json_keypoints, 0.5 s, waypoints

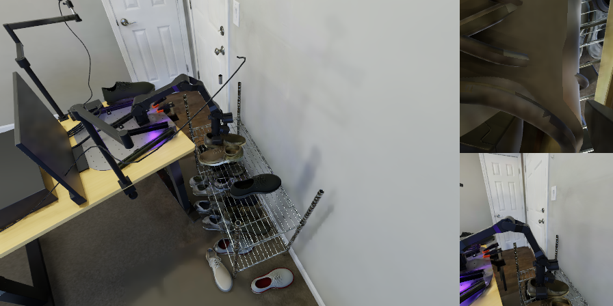R 349 -208 -217, -8 -6 -100, -56 -82 9, 34. Camera -214 -1031 818, 42 50 -76, 77 -64 0
{"arm": {"points": [358.3, -200.2, -97.8, 364.4, -185.3, -219.8, 334.1, -229.8, -214.8]}}

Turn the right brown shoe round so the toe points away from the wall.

{"arm": {"points": [358.5, -200.8, -103.4, 363.5, -186.5, -225.2, 334.9, -229.4, -220.4]}}
